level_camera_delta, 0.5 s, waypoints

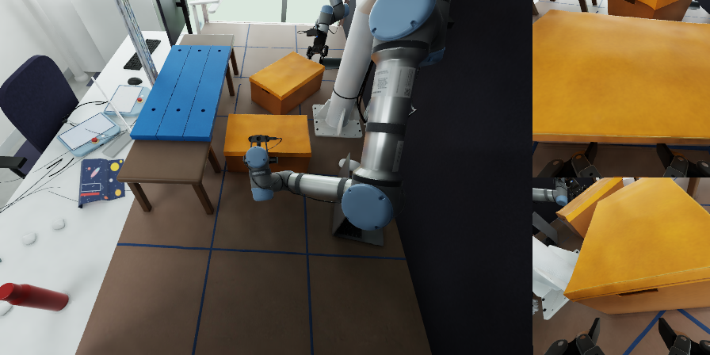R 317 892 1495, -20 73 -65, -67 39 64, 87. L -13 916 713, 6 82 57, 100 -6 -1, 88. Camera 1013, 1 83 56, 100 -1 0

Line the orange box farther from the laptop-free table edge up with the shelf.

R501500500500500500499 L499500523500502501500
